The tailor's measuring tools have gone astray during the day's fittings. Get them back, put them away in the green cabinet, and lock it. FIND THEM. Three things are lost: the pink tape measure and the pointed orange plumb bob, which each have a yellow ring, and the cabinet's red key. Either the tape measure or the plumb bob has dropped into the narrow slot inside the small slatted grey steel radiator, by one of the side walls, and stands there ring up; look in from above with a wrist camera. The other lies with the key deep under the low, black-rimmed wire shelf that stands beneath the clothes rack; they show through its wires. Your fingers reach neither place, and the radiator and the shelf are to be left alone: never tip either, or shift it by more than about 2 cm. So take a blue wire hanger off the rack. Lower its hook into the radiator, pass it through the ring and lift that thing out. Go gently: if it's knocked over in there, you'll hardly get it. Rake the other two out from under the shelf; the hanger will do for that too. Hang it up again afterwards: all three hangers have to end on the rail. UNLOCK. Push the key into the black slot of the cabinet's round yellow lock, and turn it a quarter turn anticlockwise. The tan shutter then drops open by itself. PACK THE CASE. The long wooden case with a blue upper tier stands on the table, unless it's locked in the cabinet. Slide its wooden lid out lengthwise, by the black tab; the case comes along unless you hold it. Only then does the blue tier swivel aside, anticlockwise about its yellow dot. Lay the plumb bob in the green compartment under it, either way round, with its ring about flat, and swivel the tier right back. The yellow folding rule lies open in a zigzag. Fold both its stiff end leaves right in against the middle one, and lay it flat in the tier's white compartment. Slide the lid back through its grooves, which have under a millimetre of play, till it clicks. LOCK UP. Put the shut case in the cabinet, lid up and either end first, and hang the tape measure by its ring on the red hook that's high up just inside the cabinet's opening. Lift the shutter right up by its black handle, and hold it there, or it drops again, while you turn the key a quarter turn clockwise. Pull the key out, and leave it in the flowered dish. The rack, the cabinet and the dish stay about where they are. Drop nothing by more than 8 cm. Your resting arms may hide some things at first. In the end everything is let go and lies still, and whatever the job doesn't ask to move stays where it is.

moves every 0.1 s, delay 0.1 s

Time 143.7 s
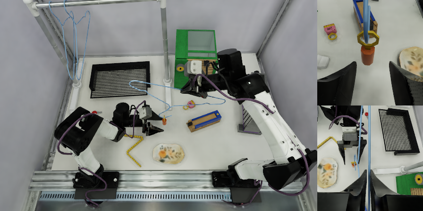C560 R512661356410540518509477597004 L497720354599513504504497400057

L507495507502500498492
L507495507502500498500
L506495506
L506495506
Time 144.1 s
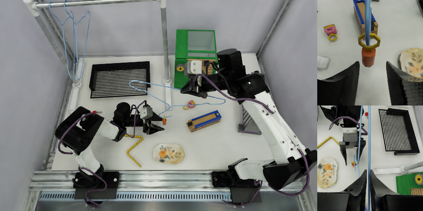C560 R512661356410540518509477597004 L497720354599513504505497400046

L505496505502500498493
L504497503502500499493
L502499501501500499494
hold
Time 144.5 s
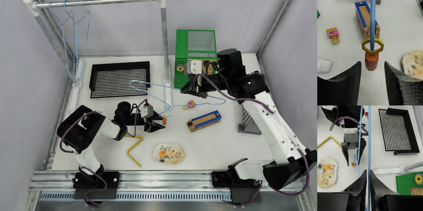C560 R512661356410540518509477597004 L499719355599512504504499400040

hold
hold
L500500500500500500460
L500501500500500501460
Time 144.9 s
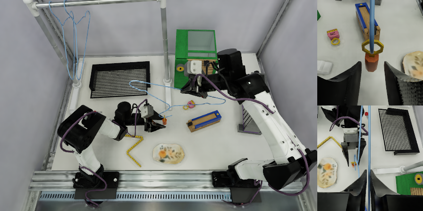C560 R512661356410540518509477597004 L499719356599511504504499400032

L500501500500500501475
L500501500500500501481
L500501500499500501480
L499501499499500501480
hold
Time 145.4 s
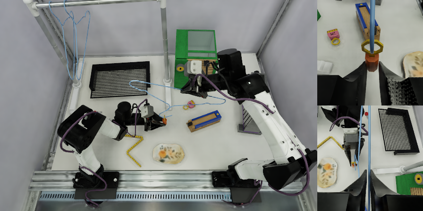C560 R512661356410541518509477597004 L499719356599511504505499400020

hold
hold
hold
hold
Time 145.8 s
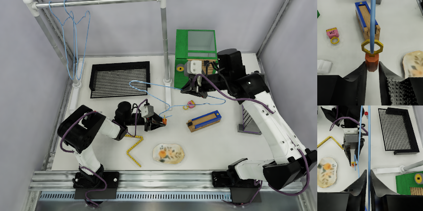C560 R512661356411541518510477597004 L499719356599512504505498400020

hold
hold
hold
hold
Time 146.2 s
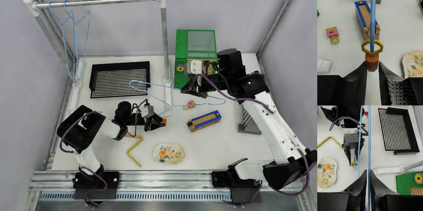C560 R512661356411541518510477597004 L499719355599512504505498400020

L504495501
L507492502
L512489503
L515488504
L518488504
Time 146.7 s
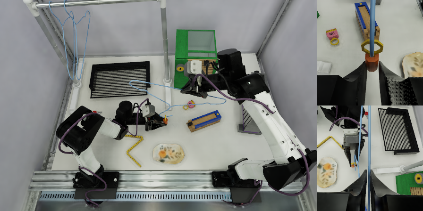C560 R512661356411541518510477597004 L501718355599513504504498400020

L519487504
L520487503
L520487503
L520488503
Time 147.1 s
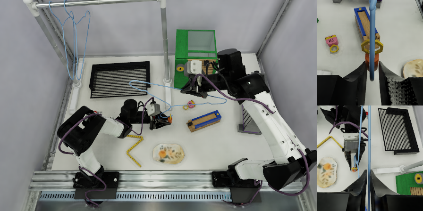C560 R512661356411541518510477597004 L506716356599513503504499400020

L520488503
L514491503
L509493504
L504495505
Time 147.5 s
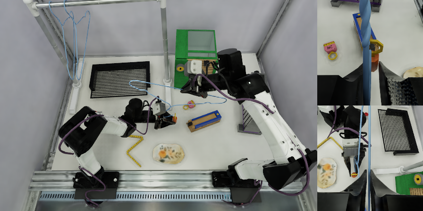C560 R512661356410540518509477597004 L511714355599514503503499400020

L504494504
L503504503
L502514502501500497490
L496523502501500497490
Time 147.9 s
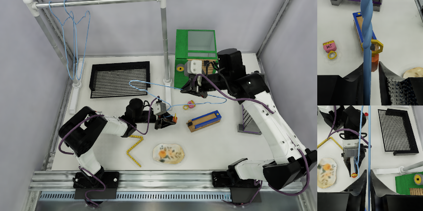C560 R512661356410540518509477597004 L511715355599514504504499400020

L489531500
L475529500
L463523502501500498490
L470511502502501498490
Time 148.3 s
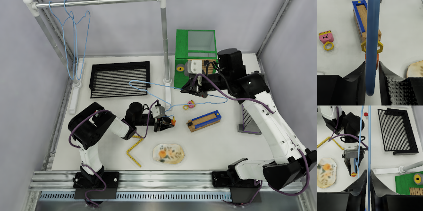C560 R512661356410540519510477597004 L508724356599515505506496400020

L469504502503502498490
L467501500502503500490
L457502501501502501490
L465500500
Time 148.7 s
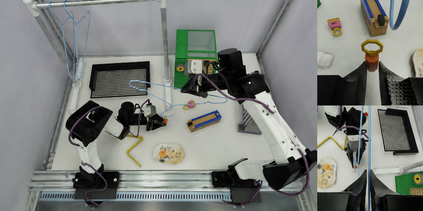C560 R512661356410540519510477597004 L500726359599515508508496400020

L466498497499501501490
L466501494496501502490
L458504495493499504490
L452504501490494506490
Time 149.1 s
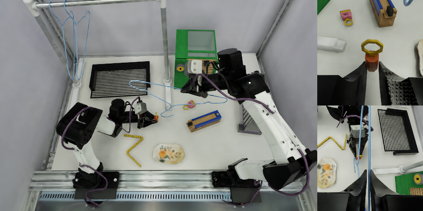C560 R512661356410540519510477597004 L487725364598518513514496401020

L453506498487492507490
L467508492487495506490
L470509491485493507490
L472510492483492508490
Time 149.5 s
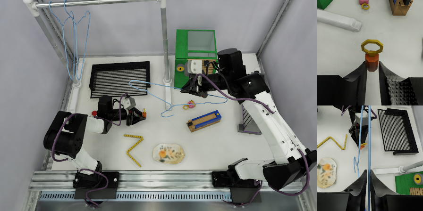C560 R512661356410540519510477597004 L474725368594524523526491404020

L468508495482489511490
L466505498483486513490
L467506494482486515490
L468509488480487515490
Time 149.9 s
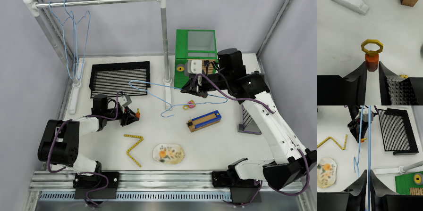C560 R512661356410540519510477597004 L466726368589536528537481409020

L467510484478487516490
L466510482478487516490
L466509479477487516490
L466508476477487516490
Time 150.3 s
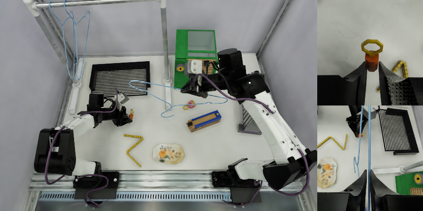C560 R512661356410540518510477597004 L457727367577554532552474419020

L467506475477488516490
L467505474478488516490
L467504474478487515490
L467503474478487515490
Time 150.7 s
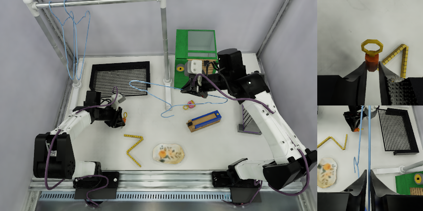C560 R512661356410540518510477597004 L447729362561574528567470433020

L467502475477486515490
L468501476477485515490
L468502478477484515490
L468504477476484515490
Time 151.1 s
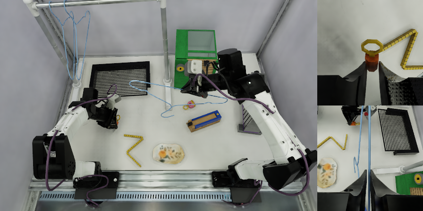C560 R512661356410540518510477597004 L437728357546586522579472446020

L468506478476483516490
L468506479476483516490
L468505480477483517490
L467505481477482517490
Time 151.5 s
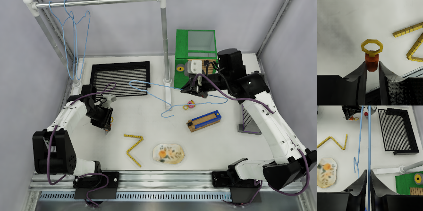C560 R512661356410540518510477597004 L429728355531594514589477460020

L466507481478482518490
L466509480478483518490
L470517480480485516490
L476522481483488514490
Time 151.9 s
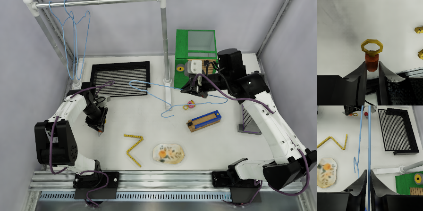C560 R512661356410540518510477597004 L419730353511599501597489477020

L481523483486490511490
L486520485489492508490
L490520486491494506490
L493521485492495504490
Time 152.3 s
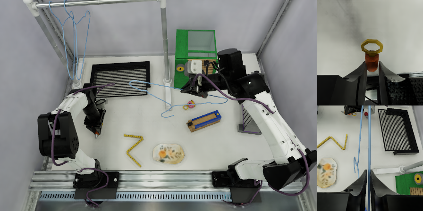C560 R512661356410540518510477597004 L414734352502600494599497485020

L495521485492496502490
L496519485493497501490
L497518486493497501490
L497518485493497501490
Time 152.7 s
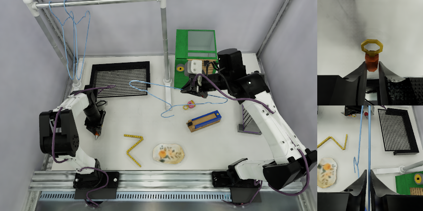C560 R512661356410540518510477597004 L413738352500600493599499486020

L497519485493497501490
L497518484493497500490
L497515484493498500490
L498512485493498500490
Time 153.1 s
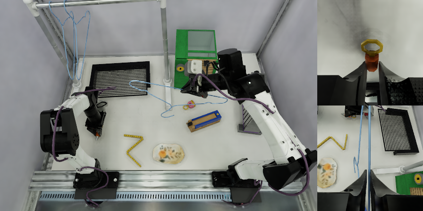C560 R512661356410540518510477597004 L413740352500600494599500487020

L498510484493498500490
L498510484492498500490
L498510483492498500490
L498509483492498500490
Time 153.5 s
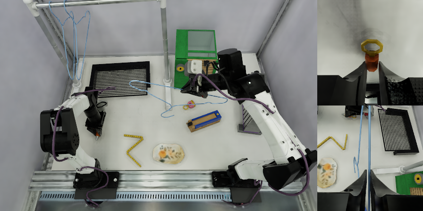C560 R512661356410540518510477597004 L413741352500600494599500487020

L499508484493498500490
L499504489495499501490
L499501494
L500499496
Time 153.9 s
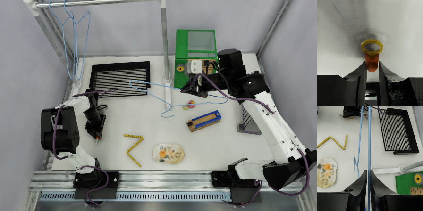C560 R512661356410540518510477597004 L413743349500599489599499488020

L500499497
L500499497
L501499498
hold
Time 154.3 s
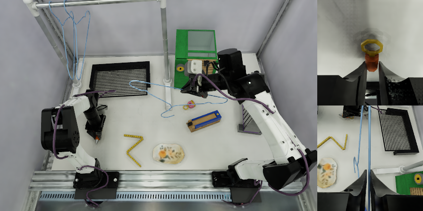C560 R512661356410540518510477597004 L412743348499599488599500489020

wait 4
L500501501
L500503501
L500503501501500499514
L500503501
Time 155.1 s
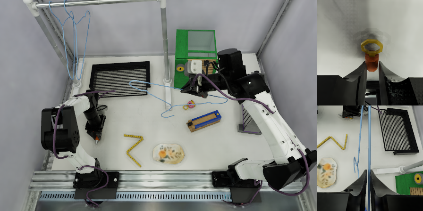C560 R512661356410540519510477597004 L412743347499599487599500489020

L500502502
L500502502501500500489
L500502502501500500487
L500502502501500500490
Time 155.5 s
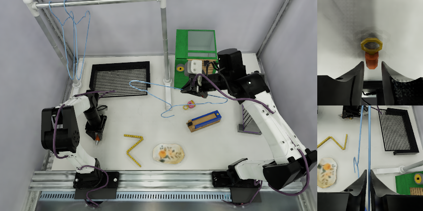C560 R512661356410540519510477597004 L412743347499599487599500489026

L500502502
L500502502
L500502502
L500501501501500500520
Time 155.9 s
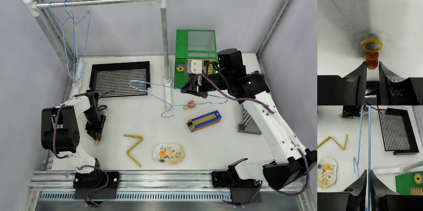C560 R512661356410540519510477597004 L412743347499599487599500489021

L500501501501500500520
L500500501500500500515
hold
hold
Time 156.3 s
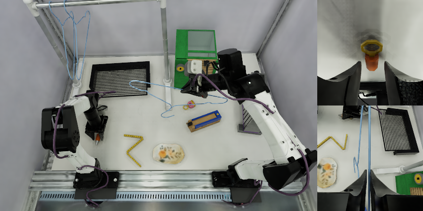C560 R512661356410540518510477597004 L412744347499599487599500489040

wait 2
L501479503
L501459505
L505442503503505502512
L510432499506509503512
L512440489508515506515
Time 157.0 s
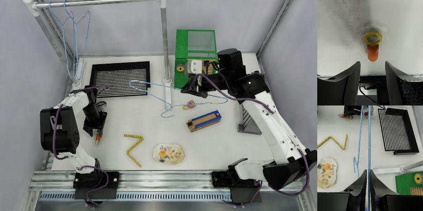C560 R512661356410540518510477597004 L413736350498599489599500488047

L512452485508519508507
L507468485508521510511
L504476488509522511507
L502482491510523511509
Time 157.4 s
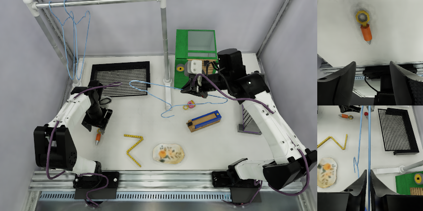C560 R512661356410540518510477597004 L418723349492600499596507473059

L500486492510523512505
L500487495512523511507
L500488498513523511505
L501487501514523511508
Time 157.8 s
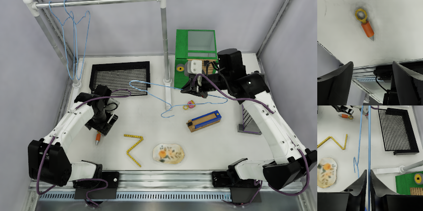C560 R512661356410540518510477597004 L421718346484598513585520451070

L502486506516523510505
L505485510517523509508
L506484512517523509505
L509481515518523508509
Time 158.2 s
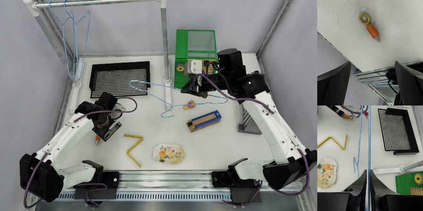C560 R512661356410540518510477597004 L423715345482595527571532437077

L511479516518523507506
L513475518518523506505
L515472519518524505500
L518467520518524504500
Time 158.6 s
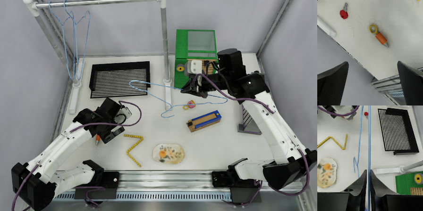C560 R512661356410540518510477597004 L428709347486588546551546427086

L521463520519524504500
L524458521519524503500
L527451522520524502500
L529443523521524501500
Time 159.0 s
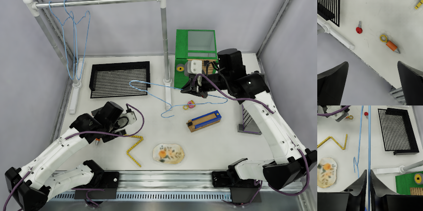C560 R512661356410540518510477597004 L434702350496582558530556423086

L531438522522525500500
L532437518522525500500
L531436515522524500500
L530435511522524500500
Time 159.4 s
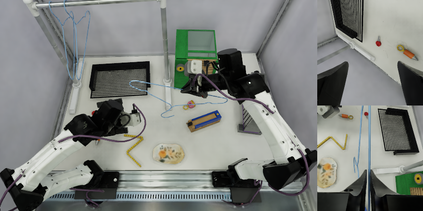C560 R512661356410540518510477597004 L442691353508574567512566425086

L530433509523523500500
L528432506523523500500
L528431503524522500500
L527431500524522501500
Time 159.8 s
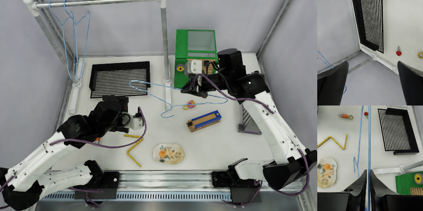C560 R512661356410540518510477597004 L452676354526563573490577437086

L526430497525521501500
L526432496525521500500
L525434495525520500500
L526440495526519499500
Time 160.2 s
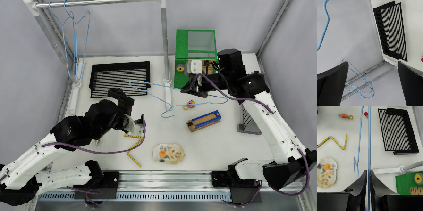C560 R512661356410540518510477597004 L460663351540552575473585455086

L529445495526519499500
L526456497523515498500
L521466500520511497500
L517477501515508497500
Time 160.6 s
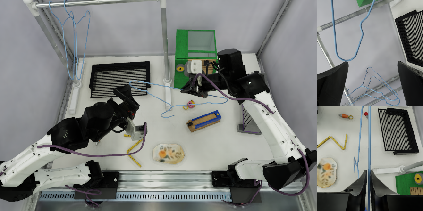C560 R512661356410540518510477597004 L468653349552542574464590475086

L514482501513506497500
L513482500511506496500
L513483499510506495500
L513484499510505495500
